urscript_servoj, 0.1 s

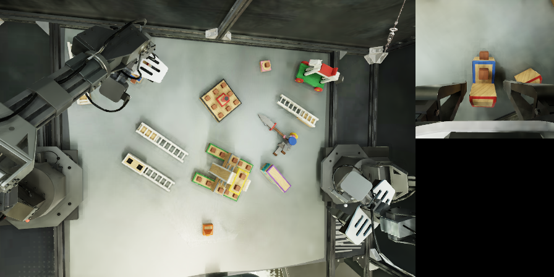R joints 8 -30 34 0 85 52, -34 -269 199, -1 2 -100, -74 68 2, 43. L joints 50 16 17 1 56 172, 318 219 33, 2 -2 -100, 49 87 -1, 54. Camera 144 198 711, -3 -24 -97, 1 -97 24
servoj([0.1400, -0.5163, 0.5979, -0.0086, 1.4863, 0.9124]) # right
rq_move(52) # right
servoj([0.8794, 0.2765, 0.3032, 0.0116, 0.9715, 2.9997]) # left
rq_move(4) # left

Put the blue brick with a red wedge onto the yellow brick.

rq_move(47) # right
servoj([0.8764, 0.2808, 0.3184, 0.0066, 0.9685, 3.0038]) # left
rq_move(2) # left
